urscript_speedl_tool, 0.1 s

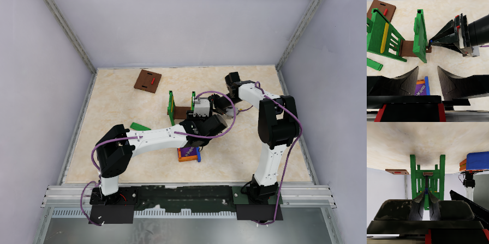R 67 753 495, -71 70 3, -6 -2 -100, 7. L 45 730 408, -1 50 87, 100 1 1, 53. Camera 862, -2 88 48, 100 3 0

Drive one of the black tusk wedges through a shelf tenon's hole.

speedl(in_tool([0.000, 0.000, 0.000, 0.00, 0.00, 0.00]), a=5) # right
rq_move(255) # right
speedl(in_tool([0.000, 0.000, 0.000, 0.00, 0.00, 0.00]), a=5) # left
rq_move(101) # left
